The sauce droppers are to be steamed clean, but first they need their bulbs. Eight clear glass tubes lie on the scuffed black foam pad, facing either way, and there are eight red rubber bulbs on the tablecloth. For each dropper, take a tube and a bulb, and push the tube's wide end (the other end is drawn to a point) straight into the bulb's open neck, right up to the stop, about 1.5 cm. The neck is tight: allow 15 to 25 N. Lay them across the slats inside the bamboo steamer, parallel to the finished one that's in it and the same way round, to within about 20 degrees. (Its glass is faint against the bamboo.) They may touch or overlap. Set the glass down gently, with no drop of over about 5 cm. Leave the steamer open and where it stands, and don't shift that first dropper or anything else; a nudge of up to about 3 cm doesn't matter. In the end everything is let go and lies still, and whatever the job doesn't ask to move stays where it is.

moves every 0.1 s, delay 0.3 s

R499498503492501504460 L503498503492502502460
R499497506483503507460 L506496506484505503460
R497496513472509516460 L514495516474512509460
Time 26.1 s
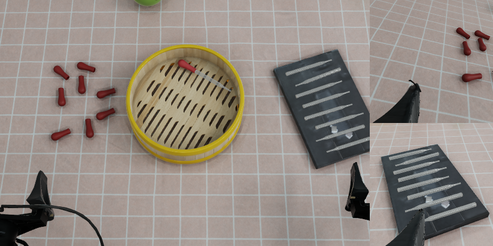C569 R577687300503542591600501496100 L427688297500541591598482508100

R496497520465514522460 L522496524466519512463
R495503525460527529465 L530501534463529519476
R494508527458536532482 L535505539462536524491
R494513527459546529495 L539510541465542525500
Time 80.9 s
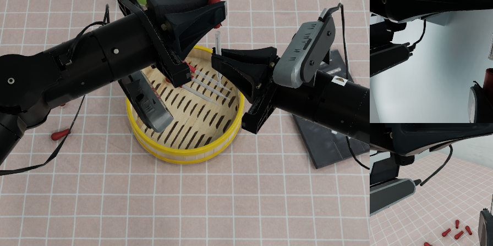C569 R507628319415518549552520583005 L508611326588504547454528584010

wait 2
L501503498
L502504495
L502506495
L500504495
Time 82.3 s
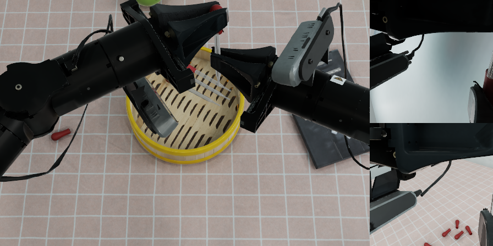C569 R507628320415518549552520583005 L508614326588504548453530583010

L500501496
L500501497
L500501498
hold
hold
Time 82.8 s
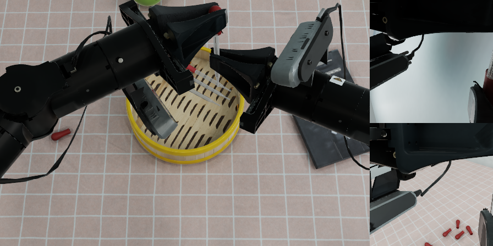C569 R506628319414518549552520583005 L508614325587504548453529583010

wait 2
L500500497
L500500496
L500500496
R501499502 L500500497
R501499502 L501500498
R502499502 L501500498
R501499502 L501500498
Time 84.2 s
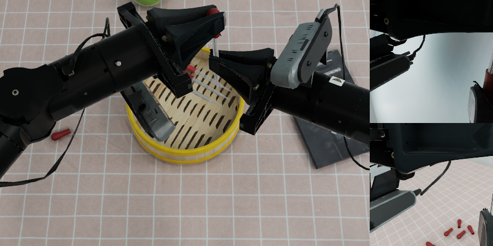C569 R506628319414518548551520584005 L507615325587504548453529583010

hold
hold
hold
hold
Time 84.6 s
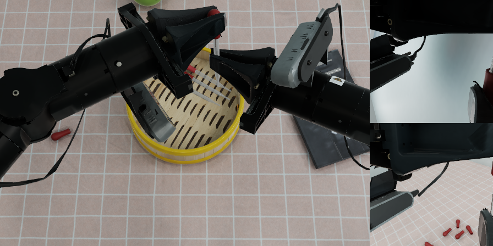C569 R506628319414518549551520583005 L507615324588504548453529583010

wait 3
R500497500501501501495 L501503500499501501490
R501494500 L502505500
R502489500502501503495 L503510499499502502490
R503484500502502504495 L505515499498503504490
R504475500504502506495 L507524498497504506490
R506466500504503508495 L510532497496505507490
R508455500506504510495 L512542495495507509490
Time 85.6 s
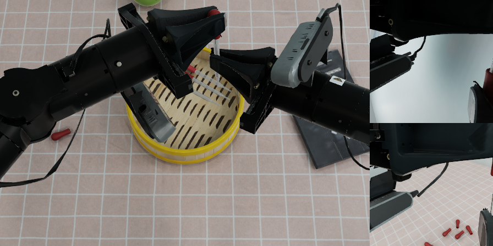C569 R507628319414518549552520583005 L507615324588504548453529583010

R510445500507505513495 L514553493494508511490
R511438500508505514495 L516558491493509512490
R512432499509506515495 L517564489492510514490
R514430498510506516495 L516565487491510514490
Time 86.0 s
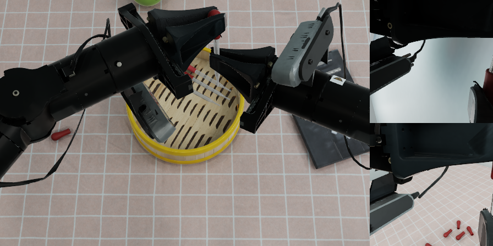C569 R506627319414517549551521583005 L508615324588505548453529583010

R515429498511507516495 L517569486490510514490
R515431498511507515495 L516569486490510514490
R515432498511506515495 L516568487490510514490
R515432498511506515495 L516568487490510514490
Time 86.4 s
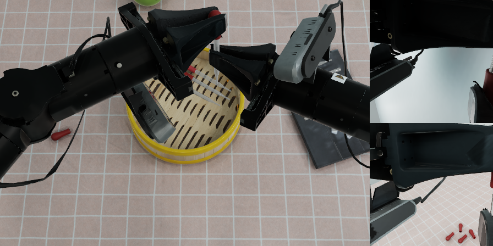C569 R506626319414516549551522583005 L508614324588504548453527584010

R515432498511506515495 L516568487490510514490
R515432498510506515495 L516568487490510514490
R515432498510506515495 L516568487490510514490
R510453500508505510495 L511548491492507510490
R506473502505503505495 L507529494494504505490
R503491501503501500495 L502511496497502501490
R499509501501500496495 L497493499499499497490
R500506501501500497495 L499498501
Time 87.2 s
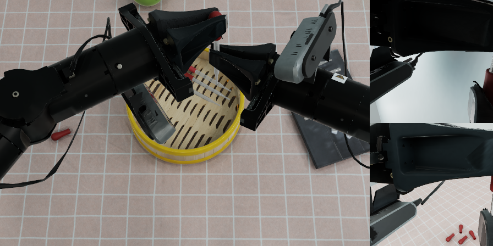C569 R506625319414516549551522583005 L508614324588504548453527584010

R500503501 L499501502
R500503501
R500503501
R500503501
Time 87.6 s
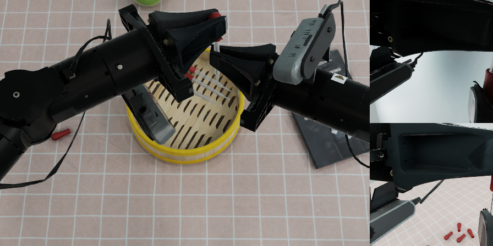C569 R506626319414517549551521583005 L508615324588504548453527584010

R500503501
R500502501
R500502501
R500502501
R499502501
R499502501
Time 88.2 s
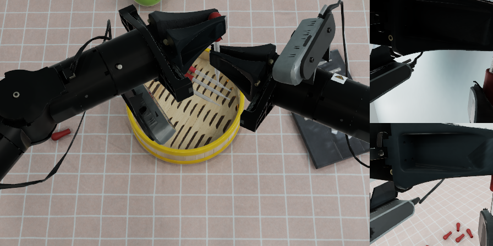C569 R506626319414517549552520583005 L508615324588504548453528584010

R500502500
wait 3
L500500501500500500520
L500500500500500500520
L500500501500500500514
R496501495499497500495 L499498503
R495501494499496500495 L499498503
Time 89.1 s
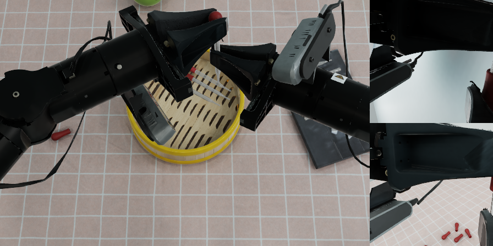C569 R507626320415517551553519582005 L508615323588505547454529584021

R496501494499497500495 L499498503
R496501495499497500495 L499498503
R500506494499498499495 L488499498501497500500
R504512492498499499495 L478499493502495500500
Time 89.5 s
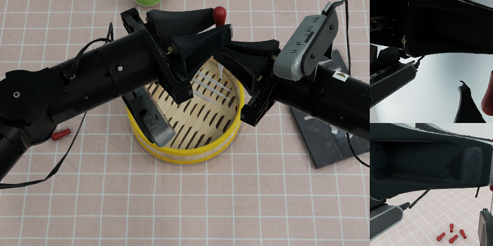C569 R508626321416517552555519582005 L508616323589505546455530584029

R505529497493498493495 L461511489504492504500
R505541502490497488495 L450521488506490507500
R499555512484493477495 L448535493519491522500
R493568521480489468495 L451543496531494535500
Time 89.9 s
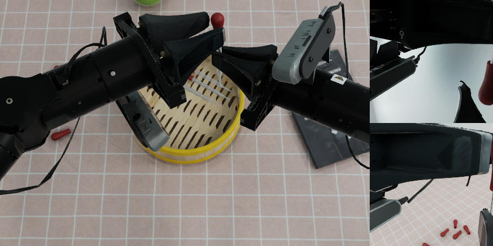C569 R507629320416519550553521582005 L504617322587505548453530583029

R491569527479488459495 L457546498539500545500
R491566528481489453495 L462546498541504550500
R493565528486494449495 L467543498540510553500
R494565526491498448495 L469542499539513554500
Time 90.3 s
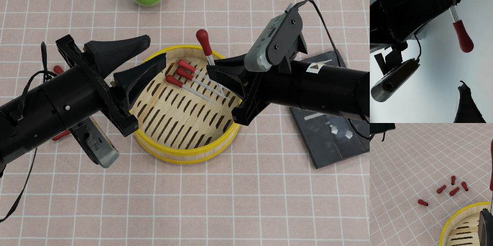C569 R505647325421549536551522583005 L487627321579514559440500580029

R497570524494501454495 L471541499537517555500
R498572522495503460495 L471541499535520556500
R500569514494502472495 L472540500532524556500
R501563508492501482495 L472541500530528557500
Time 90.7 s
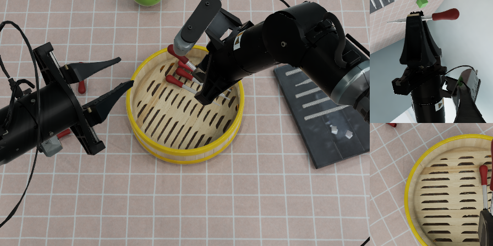C569 R500670334458589517552508585005 L476641321571533562467438571029

R500550503493500489495 L473542501526532556500
R500539502494500493495 L473542502523535555500
R499526502497500495495 L473541503519539554500
R499517503498500497495 L472540504517542553500
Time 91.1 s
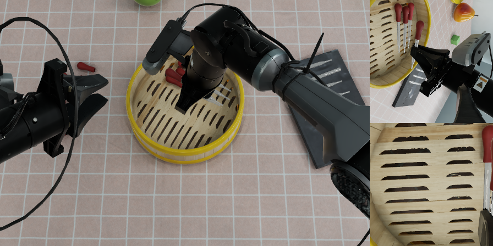C569 R500695337489599508554499584005 L467653320561553559531416544029

R499507503 L471540504513546550500
R499502503 L471539504510548548500
R499499502 L471540503505551545500
R498498502 L470541504502552543500
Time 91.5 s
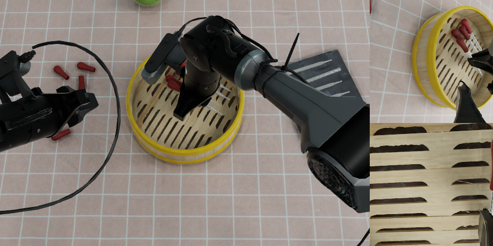C569 R500705338495600502554501584005 L459668321546575547584446504029

R498498502502499500514 L469544504497554540500
R498498502502500500507 L469546504493555537500
R499498503 L471546503488550531500
R499498502 L472545503485545526500
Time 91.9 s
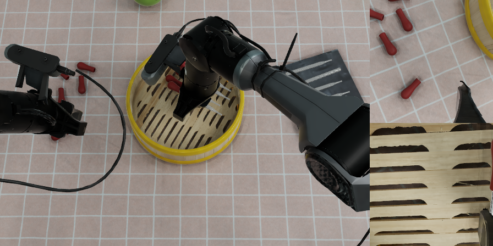C569 R500706338496600502554501584007 L450682321526592529587490452029

R499498501 L478537502486530517500
L484531501488518510500
L491517500493508505500
L494507500497504503500
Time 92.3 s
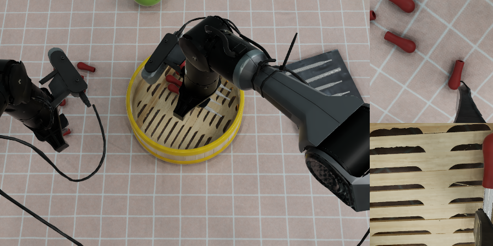C569 R500706338496600503554500584012 L441696322507599509555504416029

L496500501
L496499501
L497499500
L497500500
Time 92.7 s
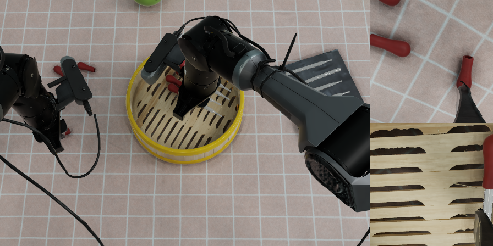C569 R500706338496600503554500584012 L438704322500600498542498409029

L498500500
hold
hold
hold
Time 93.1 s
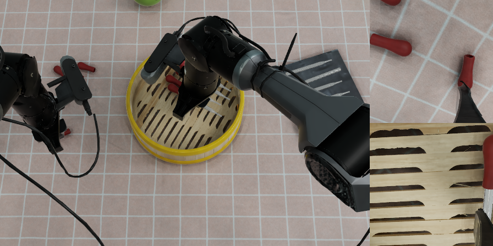C569 R500706338496600503554500584012 L438704322499600498541498409029

hold
R501488500502500502500
R503477500504500504500
R518464498506496504507
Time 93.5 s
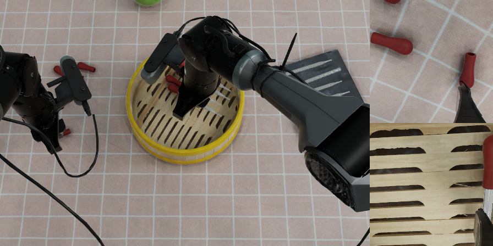C569 R500706338496600503554500584012 L437704322499600498541499409029

R534458496506491503507
R556467495506480499500
R572477495506470495500
R581491493505462492500
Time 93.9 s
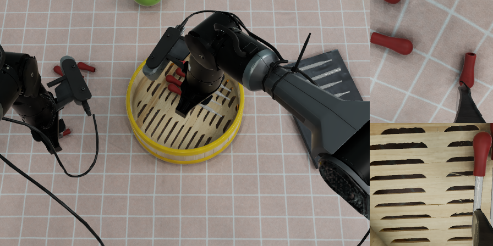C569 R502697337492599507552498585017 L437704322499600498541499409029

R582499494504458491500
R582508494502458490500
R582513493500459490500
R574520493497467492500
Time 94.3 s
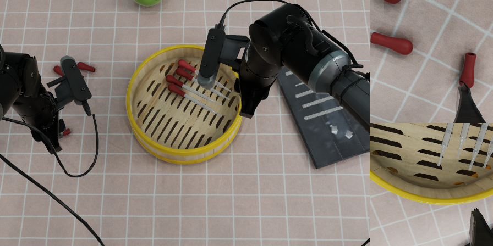C569 R521689335493599510528492596018 L437704322499600498541499409029

R566524493494475494500
R546526494493485496500
R530527495492492497500
R515522496494497499500
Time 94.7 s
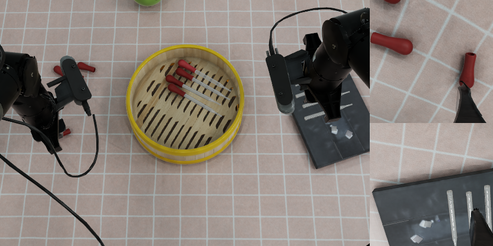C569 R551692333499600507480493598018 L437704322499600498541499409029

R508515497496499499500
R504509497
R503508497
R503507497
